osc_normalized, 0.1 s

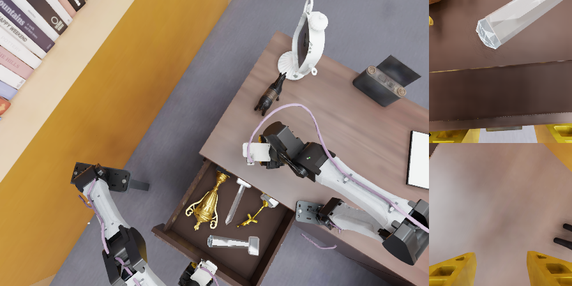R 177 -140 107, 24 38 -89, 92 19 33, 40. L -264 -5 -71, 39 -17 -90, -43 -90 -2, 43. Camera -20 -16 958, 22 4 -98, 16 -99 0

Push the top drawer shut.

[0.014, -0.008, 0.007, 0.011, -0.002, -0.018, 0.13, 0.000, 0.000, 0.000, 0.000, 0.000, 0.000, 0.07]
